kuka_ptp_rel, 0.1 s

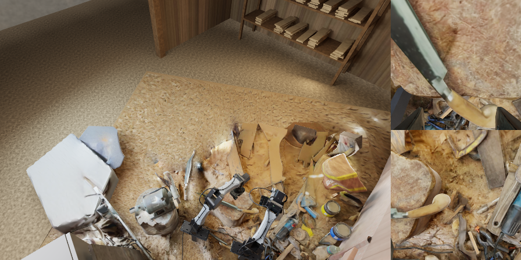R joints -13 77 97 -83 -5 -10, 275 -240 329, 47 -1 -88, -1 -100 0, 98. L joints -30 119 103 -76 10 -92, 328 -26 128, -10 -14 -98, 89 -46 -2, 53. Camera -429 22 1846, 57 23 -79, 37 -93 0

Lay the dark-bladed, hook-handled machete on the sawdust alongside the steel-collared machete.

L: PTP_REL {A1 -1.22, A2 0.73, A3 0.84, A4 -0.15, A5 0.95, A6 -2.52}
L: GRIP(53.6)
